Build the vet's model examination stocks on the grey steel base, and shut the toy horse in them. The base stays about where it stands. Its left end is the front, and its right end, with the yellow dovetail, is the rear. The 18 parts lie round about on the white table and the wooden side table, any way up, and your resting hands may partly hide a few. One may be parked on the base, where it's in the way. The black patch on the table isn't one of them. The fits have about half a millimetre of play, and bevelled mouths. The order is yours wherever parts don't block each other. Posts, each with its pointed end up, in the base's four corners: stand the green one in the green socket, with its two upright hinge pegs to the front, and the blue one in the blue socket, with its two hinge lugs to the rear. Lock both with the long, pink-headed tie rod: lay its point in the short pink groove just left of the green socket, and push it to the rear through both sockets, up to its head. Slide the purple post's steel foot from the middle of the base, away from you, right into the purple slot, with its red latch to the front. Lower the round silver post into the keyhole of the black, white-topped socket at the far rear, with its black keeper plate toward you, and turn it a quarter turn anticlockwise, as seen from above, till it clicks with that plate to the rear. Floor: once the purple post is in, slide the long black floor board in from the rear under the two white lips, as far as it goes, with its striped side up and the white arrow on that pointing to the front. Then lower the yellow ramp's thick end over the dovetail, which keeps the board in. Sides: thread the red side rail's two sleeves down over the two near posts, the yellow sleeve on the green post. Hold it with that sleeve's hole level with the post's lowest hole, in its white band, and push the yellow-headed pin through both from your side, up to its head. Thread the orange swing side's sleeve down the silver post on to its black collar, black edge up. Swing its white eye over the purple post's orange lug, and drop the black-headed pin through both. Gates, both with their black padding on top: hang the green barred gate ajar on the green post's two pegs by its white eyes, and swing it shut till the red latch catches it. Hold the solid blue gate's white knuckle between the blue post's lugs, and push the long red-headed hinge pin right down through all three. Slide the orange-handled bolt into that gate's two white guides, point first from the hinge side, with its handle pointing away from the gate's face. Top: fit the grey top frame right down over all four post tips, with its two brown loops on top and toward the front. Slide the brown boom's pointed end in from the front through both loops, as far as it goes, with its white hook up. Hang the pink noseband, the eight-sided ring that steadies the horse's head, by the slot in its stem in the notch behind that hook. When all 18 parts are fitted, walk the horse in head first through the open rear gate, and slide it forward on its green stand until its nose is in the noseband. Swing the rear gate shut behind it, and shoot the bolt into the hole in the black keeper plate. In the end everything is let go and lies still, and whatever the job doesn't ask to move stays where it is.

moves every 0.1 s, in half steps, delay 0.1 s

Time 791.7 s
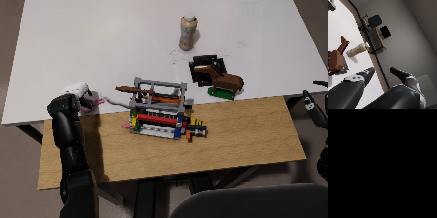C563 R592639333441503581533410527025e642659239 L431704358527596505465505594037e441678274

L495510512e488494501
L495506512504502504500e488494499
L491504511504500506500
L491504511
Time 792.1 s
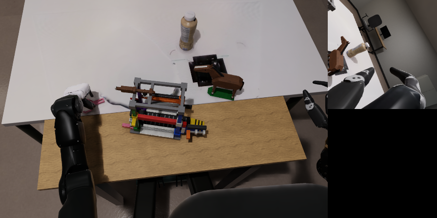C563 R592639333441503581533410527025e642659239 L430707359524597504466504594037e440677274

L495504512
L495502510
L497494510
L497490510
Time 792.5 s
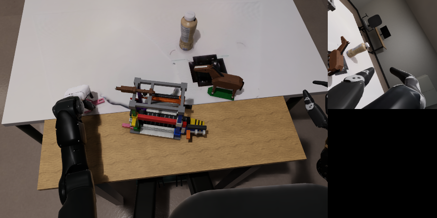C563 R592639333441503581533410527025e642659239 L430710359524597504466505594037e440677274

L497488510
L497486508
L497486508
L497486508
L497488508
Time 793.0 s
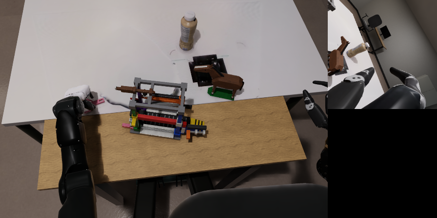C563 R592639333441503581533410527025e642659239 L430710360524597505466504594037e440677274

L498492504
L500496502
hold
hold
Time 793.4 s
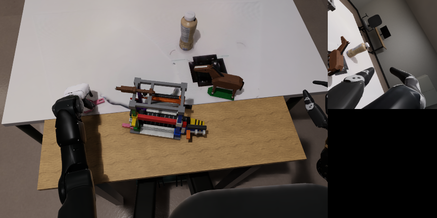C563 R592639333441503581533410527025e642659239 L430709360524597505466503594037e440677274

hold
L502506500500498502500
L504512502
L508516503500496500500
L508516501
L510516501498496500500
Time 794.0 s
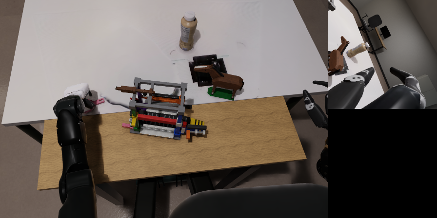C563 R592639333441503581533410527025e642659239 L429710361522597507464501593037e441677274

L508518501498494500500
L512518501
L512516501500496498500
L508512499
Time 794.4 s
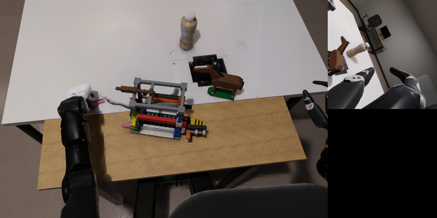C563 R592639333441503581533410527025e642659239 L430712361522597508461501592037e442678274

L506508498
L502504498
hold
L502504498
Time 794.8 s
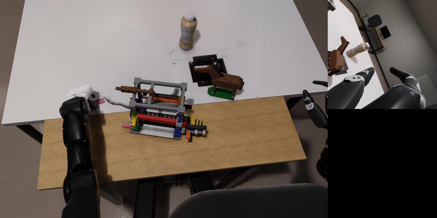C563 R592639333441503581533410527025e642659239 L431713361522597508460502592037e443678274

L502504498
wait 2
L500504500
L500504500
L500506500
L500506500
L500506500
L500506500
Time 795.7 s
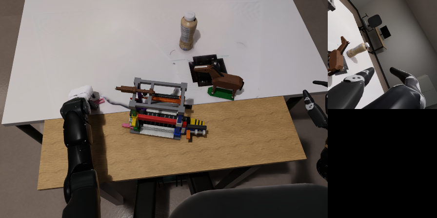C563 R592639333441503581533410527025e642659239 L431714361522597508460502592037e443678274

L502506500
L502506500
L500508500
L500508500
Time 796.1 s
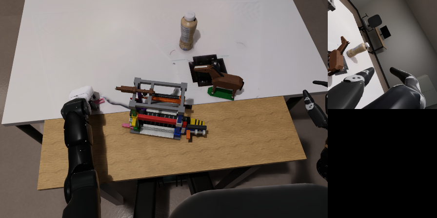C563 R592639333441503581533410527025e642659239 L431715361522597508460501592037e443678274

L500500500
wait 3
L498502500
L498504498
L500500500
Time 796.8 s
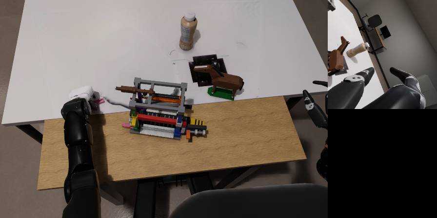C563 R592639333441503581533410527025e642659239 L431715362522597508460501592037e443678274

L500500500
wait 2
L500502498500500500465
L500504498500502502465
L500504498500502502489
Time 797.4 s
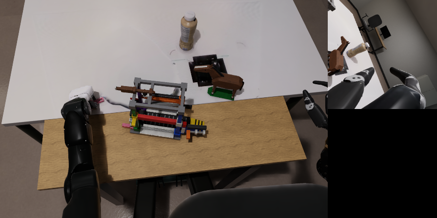C563 R592639333441503581533410527025e642659239 L431715362522597508460501592015e443678274

L500502498500502500489
L500482498500500500489
L500462500
L500448504
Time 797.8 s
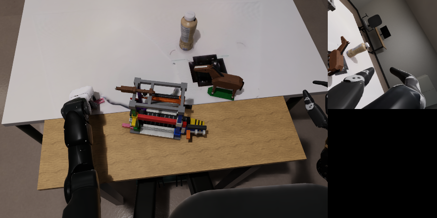C563 R592639333441503581533410527026e642659239 L432712360523597506461504592015e443678274

L498442506
L496460506
L496480506
L498494502
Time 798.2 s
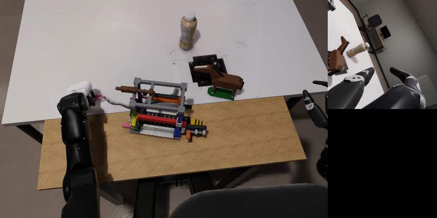C563 R592639333441503581533410527026e642659239 L432706361522597507461502592015e443677275

L496498500
L496498500
L498496502
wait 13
L518478499503500486490
L538454499508502471490
L544442501513502465490
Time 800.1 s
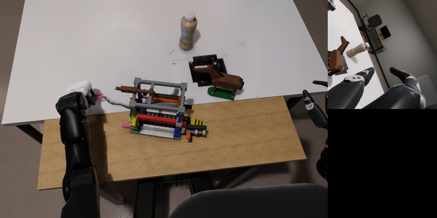C563 R592639333441503581533410527026e642659239 L434702361531595509461504592015e443677275

L544442499513502465490
L542446495513502463490
L539448493515500465490
L529454490515498465490
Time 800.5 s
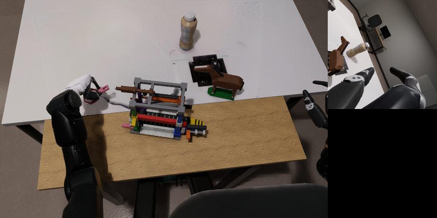C563 R592639333441503581533410527026e642659239 L442690360553583518463504593015e445678275

L525458488515498465490
L517462483515500465490
L518464481513500465490
L514470477511502465490
